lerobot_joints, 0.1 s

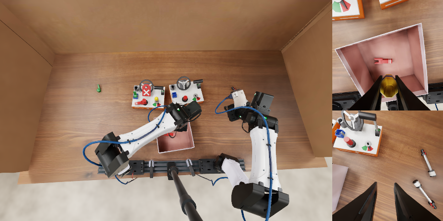R joints -19 64 52 -48 -20 -31, 274 -284 188, 54 16 -82, 29 -96 0, 30. L joints -57 100 82 -68 -6 -49, 197 -19 149, 11 -1 -99, -13 -99 0, 22. Camera 31 33 899, 31 -1 -95, -2 -100 0
{"right_j1.pos": -18.9, "right_j2.pos": 64.0, "right_j3.pos": 51.6, "right_j4.pos": -48.2, "right_j5.pos": -19.5, "right_j6.pos": -31.2, "right_grip.pos": 31, "left_j1.pos": -56.7, "left_j2.pos": 99.8, "left_j3.pos": 81.6, "left_j4.pos": -68.1, "left_j5.pos": -5.6, "left_j6.pos": -48.6, "left_grip.pos": 23}

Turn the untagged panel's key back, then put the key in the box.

{"right_j1.pos": -18.9, "right_j2.pos": 64.0, "right_j3.pos": 51.6, "right_j4.pos": -48.2, "right_j5.pos": -19.5, "right_j6.pos": -31.2, "right_grip.pos": 32, "left_j1.pos": -58.3, "left_j2.pos": 97.5, "left_j3.pos": 72.6, "left_j4.pos": -63.2, "left_j5.pos": -3.2, "left_j6.pos": -50.8, "left_grip.pos": 0}
